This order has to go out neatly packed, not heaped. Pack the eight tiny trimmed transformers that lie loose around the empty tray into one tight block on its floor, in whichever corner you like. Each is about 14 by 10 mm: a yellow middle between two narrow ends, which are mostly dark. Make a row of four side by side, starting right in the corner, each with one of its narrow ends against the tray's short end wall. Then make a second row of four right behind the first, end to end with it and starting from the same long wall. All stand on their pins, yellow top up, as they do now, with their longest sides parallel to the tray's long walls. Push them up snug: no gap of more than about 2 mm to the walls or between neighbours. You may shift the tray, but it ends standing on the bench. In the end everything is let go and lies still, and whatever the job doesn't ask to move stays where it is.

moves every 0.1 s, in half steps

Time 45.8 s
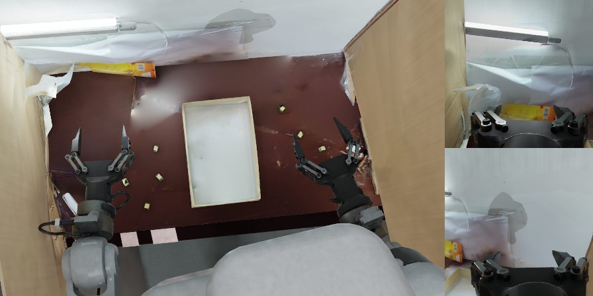C580 R546779310466525590593499536090e615722169 L438784311495529595600499506090e449759152

L501500504500500498500e499502504
L507502514502498492500e499510512
L518504529501496484500e500522527
L529508545503494478500e501532541
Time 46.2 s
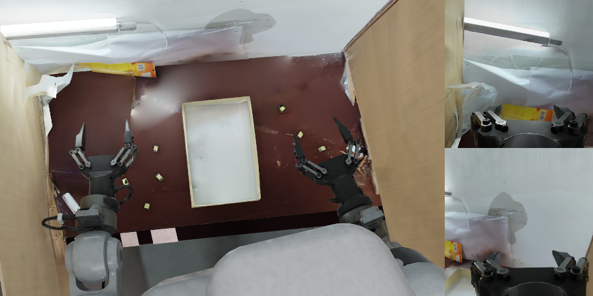C580 R546779310466525590593499536090e615722169 L441785315495529596599491508090e449761156

L540508560504494472500e500540555
L556512570501496466500e499546569
L572510581498498461500e498548584
L591508590496502460500e495548597
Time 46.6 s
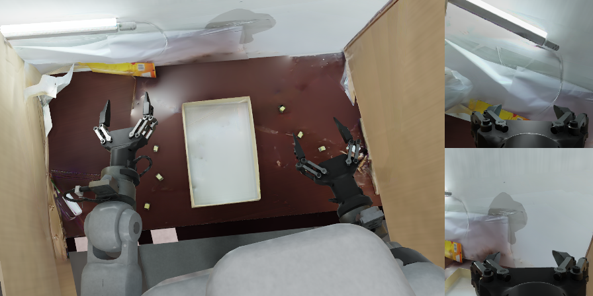C580 R546779310466525590593499536090e615722169 L454787330500529596593465511090e448770171

L612506594494506462500e494546609
L633506593490512463500e494540620
L651502588487518464500e493532627
L662500581484522470500e491522635
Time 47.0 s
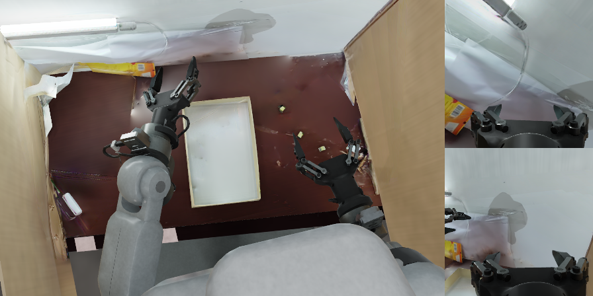C580 R546779310466525590593499536090e615722169 L478787346515534593582443508090e447778192

L672498566478526479500e489512643
L675496551476530487500e491500645
L669494533477532495500e489486645
L654504515477534503500e488474641
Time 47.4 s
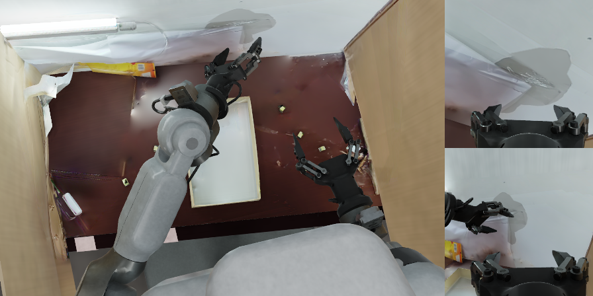C580 R546779310466525590593499536090e615722169 L517787356540548578575434502090e445777225

L635508503477534511500e489464635
L610516493478532518500e490454629
L586516490480530524500e492446621
L558522488481526529500e492440611
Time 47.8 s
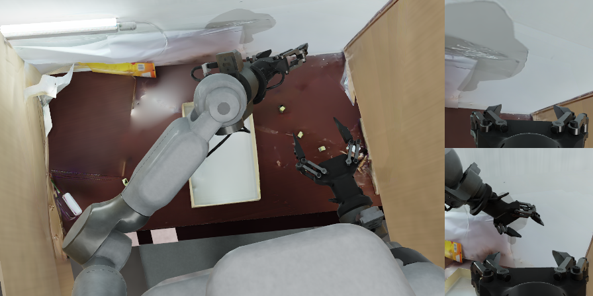C580 R546779310466525590593499536090e615722169 L539790354548566558583444494090e443768250

L535522489485522530500e493438599
L512524490487518530500e494438583
L497520493490514528500e497442571
L490514500492512527500e499446559
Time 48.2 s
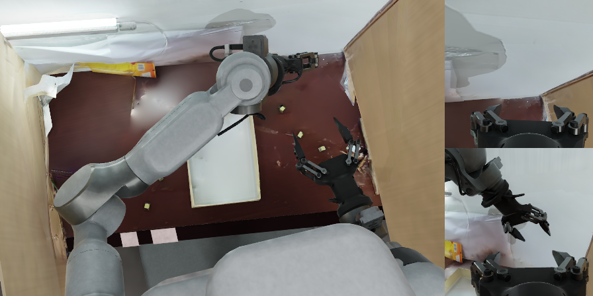C580 R546779310466525590593499536090e615722169 L542794351540580545591461488090e441756267

L485512503493508523500e500454547
L485508503495504515500e501466533
L489506502498502510500e498482518
L496502501e501492506
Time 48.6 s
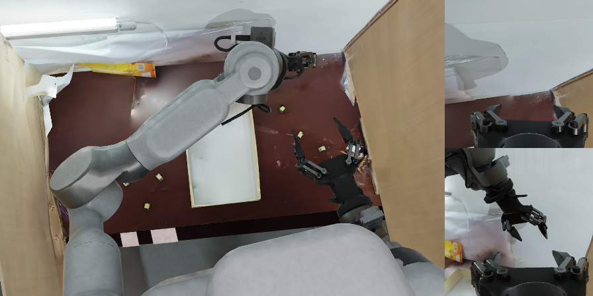C580 R546779310466525590593499536090e615722169 L539796351533585541594470486090e441750273

hold
hold
hold
hold
R506502471494500499500 L501510486500502502460
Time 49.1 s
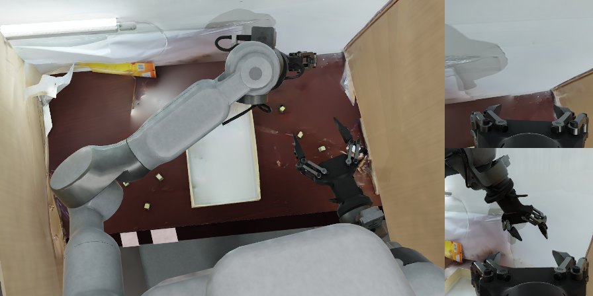C580 R546779309466526590593499536090e615720168 L539796351533585541594470486084e441749273

R513504441490500498500 L503518470500502502460
R518508426486500497500 L503524460500502502460e471486504
R512508454490500498500 L501514476500502500465e468470517
R512506454490500498500 L500514473501506504477
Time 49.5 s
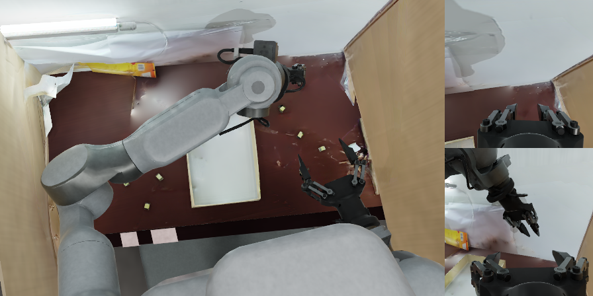C580 R549780298466532588593500536090e615706164 L540800345533585540595471485032e437747274

R515504440490500498500 L504526456500508508489
R518508426487500495500e487402483 L507536440500510508500e482482508
R512508454491500496500e488438489 L504522462499506504500e477466520
R512506454490502498500 L499518469500510508500
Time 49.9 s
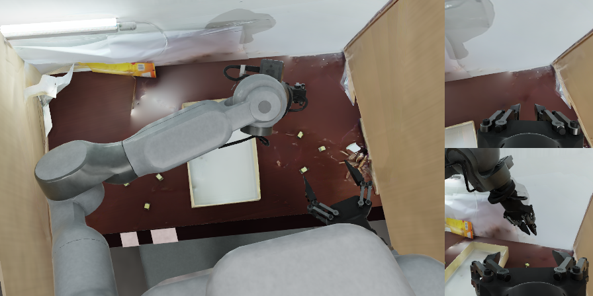C580 R551781287466539586593500536090e614691162 L541805336531587538595476480026e435744276

R515504440490500498500 L501526457502514511500
R519508424486500497500 L505536442499518512500e497478516
R513508452490500498500 L504522462499510506500e495468521
R513508452488500497500 L503518470501510506500
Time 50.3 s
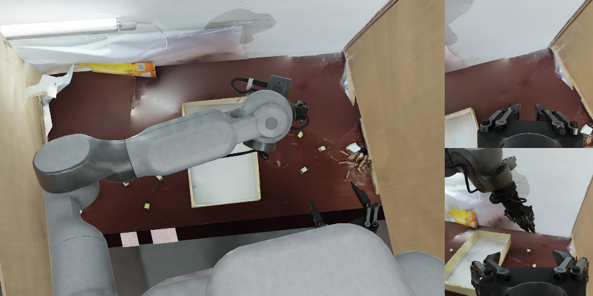C580 R554782277467544583593501536090e612679162 L541810328528589536594481472026e434740278

R513504439488500497500 L506528454500514510500
R516508426486500497500 L509536441497514512500
R513508452490502498500e502454519 L507520461499508506500e507482514
R507508479e509484514 L505520466499508504500e504478517
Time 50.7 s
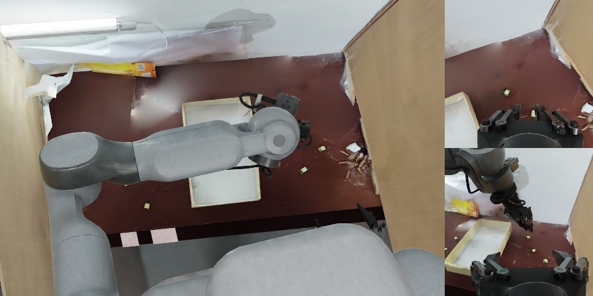C580 R557783266469551580594502535090e611667165 L542816319525591532593487465026e436739279

R497502495 L503520470501510506500
L507524461497510505500
L505518466497508505500
L504514474499506504500
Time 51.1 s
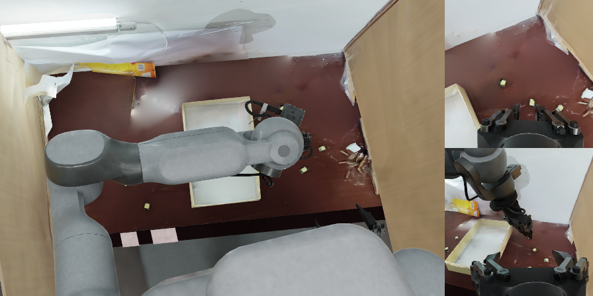C580 R556783266468551580593503535090e612667166 L543820314523592530591490460026e437738280

L506516483499504504500e512490509
L506516491499504504500e513486513
L504514499500504502500
L500514500500504502500
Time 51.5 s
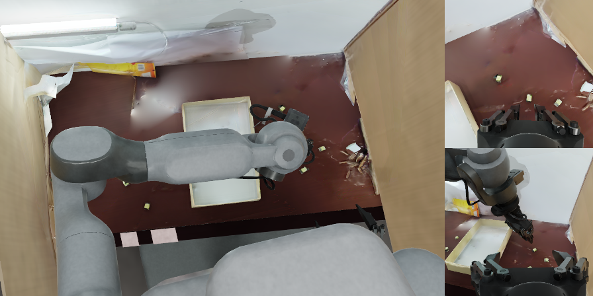C580 R556783266468551580593503535090e612667166 L544823311522593529590492457026e440737282

L502514498499504504500
L505514497500504502500
L503510497
L500506498e503492505
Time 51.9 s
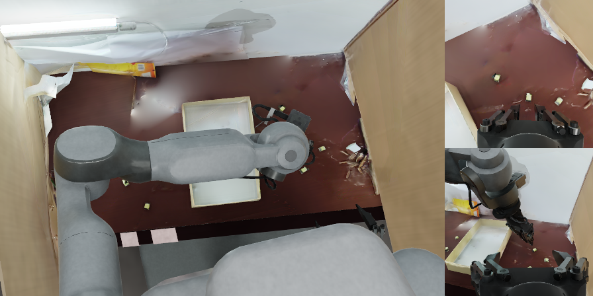C580 R556783266468551580593503535090e612667166 L544825311521594528589493455026e441737282

Le503490507
hold
hold
hold
L504504501500504500500
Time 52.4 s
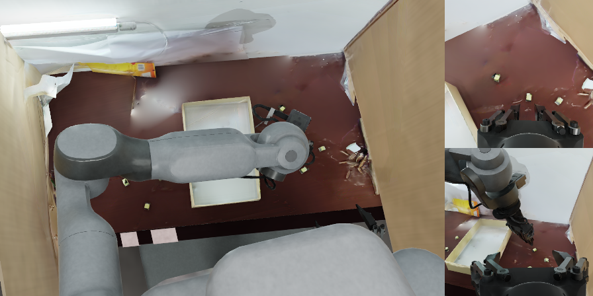C580 R556783266468551580593503535090e612667166 L544825311521594528589493455026e441736283

L507508506500506500500
L506510510500508502500
L506510511500508502500
L506510511500506500500
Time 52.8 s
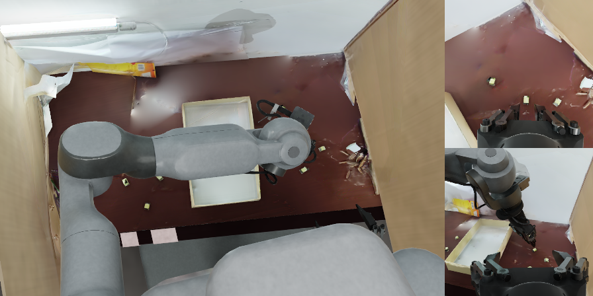C580 R556783266468551580593503535090e612667166 L546827312523594526586493450026e443735284

L506510510500506500500
L506510510502508500500e513480513
L506510510502508500500e513482513
L503510513502506502500
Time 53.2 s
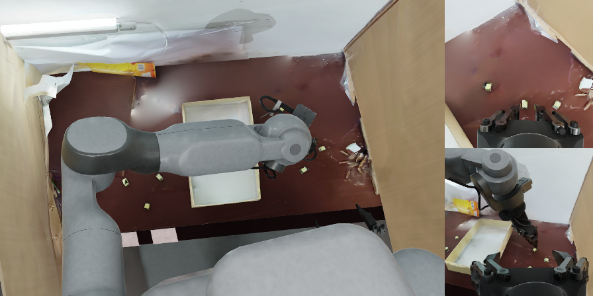C580 R556783266468551580593503535090e612667166 L548829314524594525583493445026e445733285

L500512508
L502514500
L500514500
L500516498
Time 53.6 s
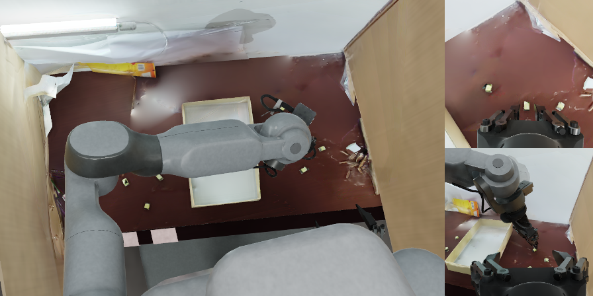C580 R556783266468551580593503535090e612667166 L548832314524594525583494445026e446736284

L502516498
L502516498
L500514498
L500514500
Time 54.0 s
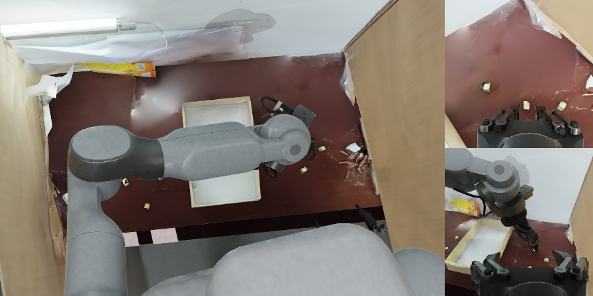C580 R556783266468551580593503535090e612667166 L548835314524594525583494445026e446739282

L500516500
L500516498
L500514498
L500500500
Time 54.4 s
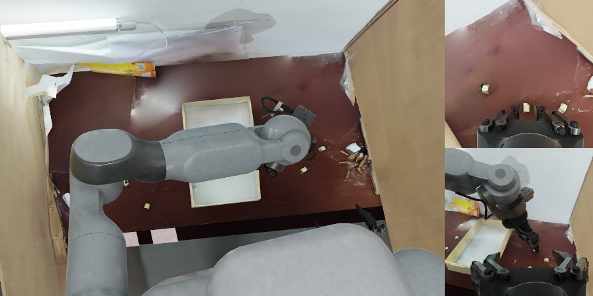C580 R556783266468551580593503535090e612667166 L549836315525593526583493445025e447741281

L500500500500500500500
hold
hold
hold
L498498500
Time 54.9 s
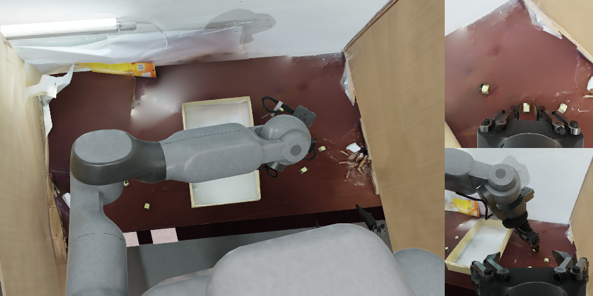C580 R556783266468551580593503535090e612667166 L549836315525593526583493445025e447741281

L498498500500500500482
L500498500500500500482
L500500500500500500489
hold
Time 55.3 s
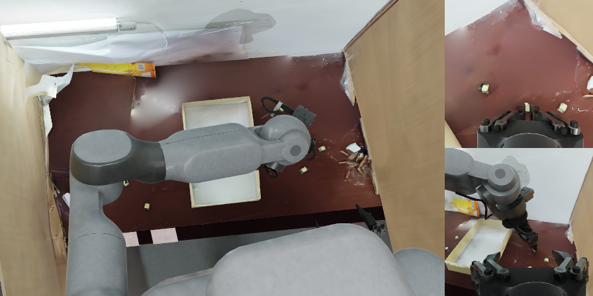C580 R556783266468551580593503535090e612667166 L549836315525593526583493445009e446741281

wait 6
L491472494500496502500
L485444486500494502500
L478420481499486504500
L466414476498478508500e481456522
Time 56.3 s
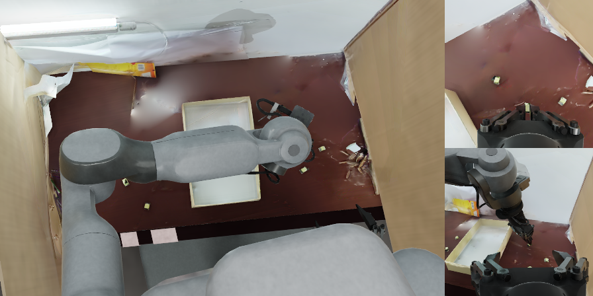C580 R556783266468551580593503535090e612667166 L543825311518595526588496453009e443738282

L460428479499476512500e490452526
L447446490502476517500
L448464486502474517500
L445468490504472517500e508466518
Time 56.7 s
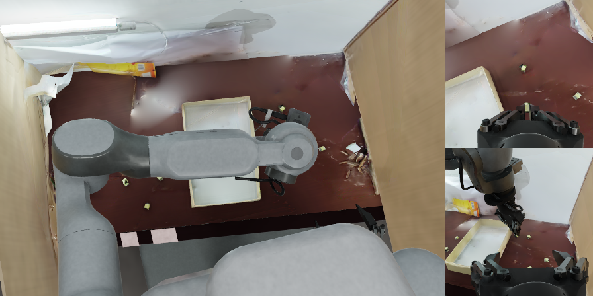C580 R556783266468551580593503535090e612667166 L532815308501596529596507472009e442732285

L442474491506472518500e511454525
L441476499508474520500
L436488502507474516500
L433492514509472514500e503432525
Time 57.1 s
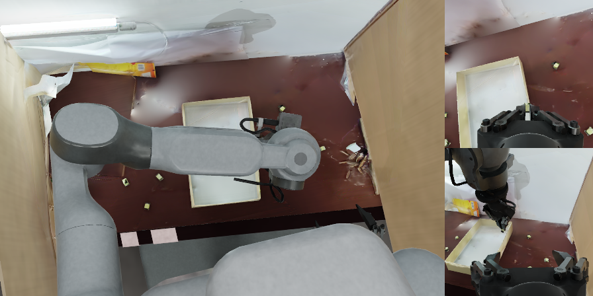C580 R556783266468551580593503535090e612667166 L519812308483593532598520494009e443722290

L453496510506484510500e503454515
L468512526502492500500
L465530537498490491500
L455536545498486491500
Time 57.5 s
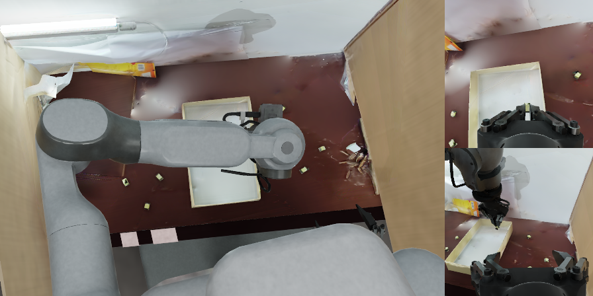C580 R556783266468551580593503535090e612667166 L511815314482593531598518503009e438717290

L468538544498492489500e466490495
L481538539497496487500e473490494
L477532538498496491500
L481526529497498493500
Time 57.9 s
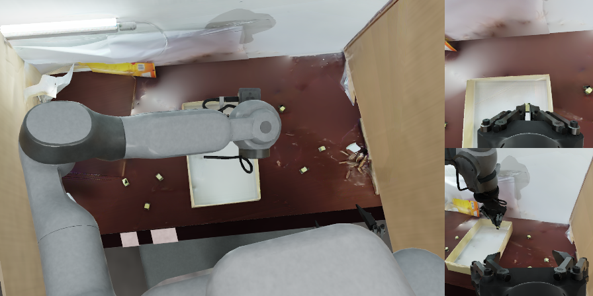C580 R556783266468551580593503535090e612667166 L508821321488595529599511506009e433717289

L490520518497500495500
L491518512
L496518509500498498500
L496518507
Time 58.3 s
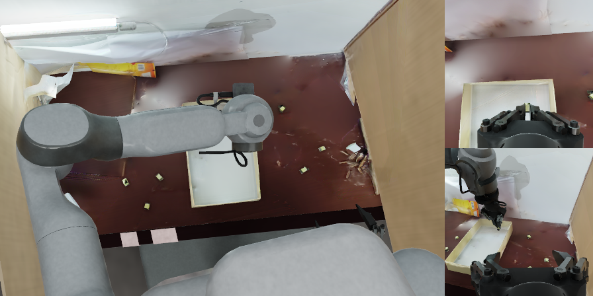C580 R556783266468551580593503535090e612667166 L507826324491596528599508506009e431719288

L494516507
L497516505e496522491
L497516505e496524491
L497516503498498498500
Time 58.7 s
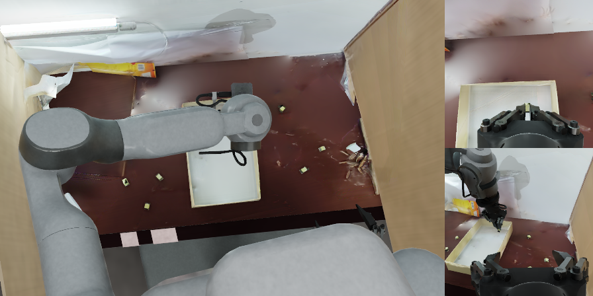C580 R556783266468551580593503535090e612667166 L506829325491596528599508506009e431722287

L497510505
L497504503
hold
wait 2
L507508514
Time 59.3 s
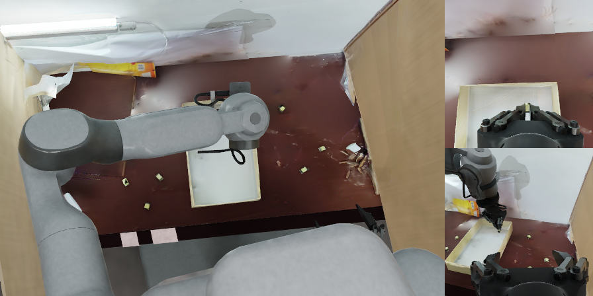C580 R556783266468551580593503535090e612667166 L506830326491596527600507507009e431722286

L511514525
L512510521
L508508518
L511510517e513522495
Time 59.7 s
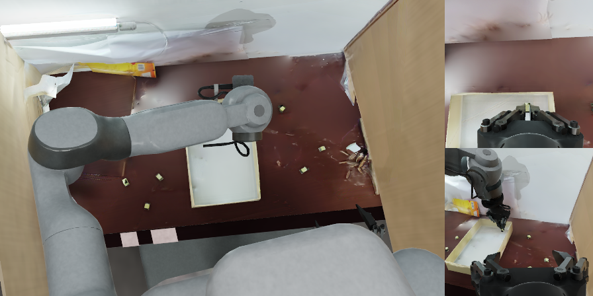C580 R556783266468551580593503535090e612667166 L508832330491596528600507507009e434724287

L509508514e512526492
L506508510
L508506512
L506506510
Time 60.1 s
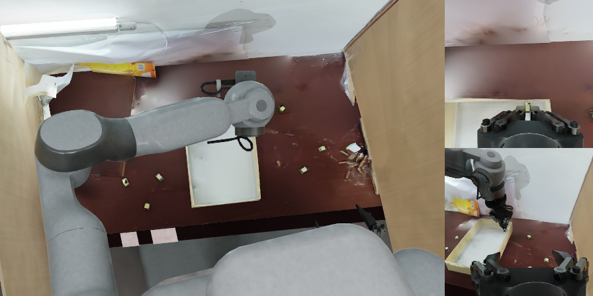C580 R556783266468551580593503535090e612667166 L509833332491596527599507507009e436727286

L503506507
L501504506e504518493
L503500507e502518492
L502500502498498500506
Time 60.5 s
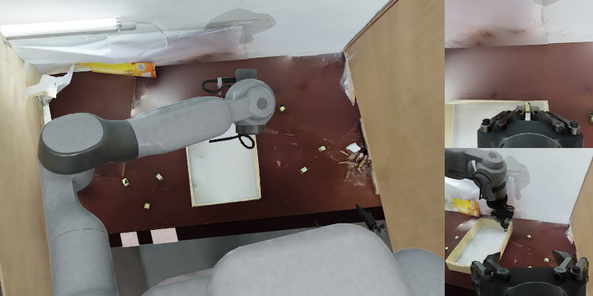C580 R556783266468551580593503535090e612667166 L509834334491596527600507507009e437729285

L498500502500500502506
hold
hold
hold
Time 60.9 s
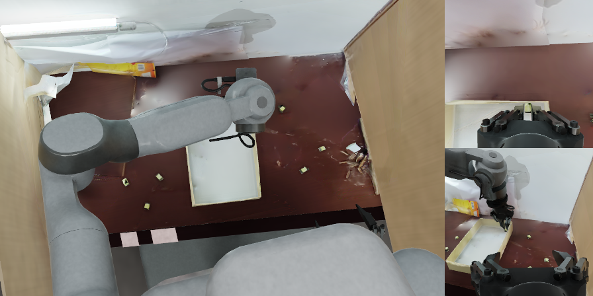C580 R556783266468551580593503535090e612667166 L509834334491596527599507507014e437729285

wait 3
L503486497
L504470493
L506458491498512502500
L504454491493524505500
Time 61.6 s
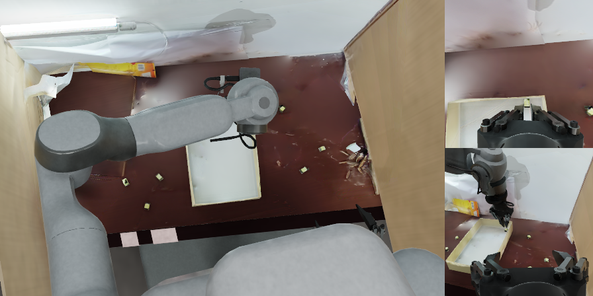C580 R556783266468551580593503535090e612667166 L510828332491596526600510500014e436726286

L502460492492532507511
L501468496492536507511
L500478492490538506507
L496480491492536507500
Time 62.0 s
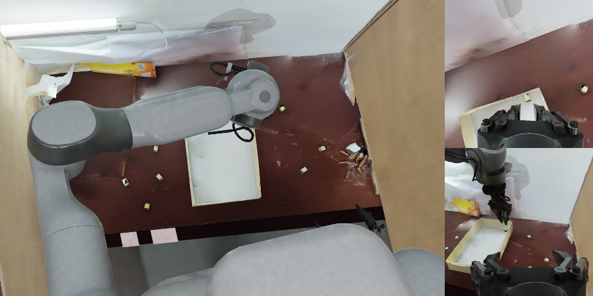C580 R556783266468551580593503535090e612667166 L509823330492597522595514473024e435719289

L489482485494536507500
L486484481492538507500e493448513
L478488477493538505500e496422518
L474486478495538505500
